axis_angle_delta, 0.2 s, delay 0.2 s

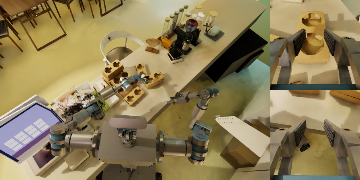R 418 -299 229, 27 42 -87, 83 -55 -1, 38. L 682 -136 123, 48 -64 -60, -81 -59 -2, 39. Camera -162 -34 1406, 48 2 -87, 7 -100 2

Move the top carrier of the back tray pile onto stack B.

right position: 0.0 0.0 0.0; gripper: 4.0
left position: 6.4 9.5 4.1; rotation: 0.41 -0.30 0.86 5.1; gripper: 4.0
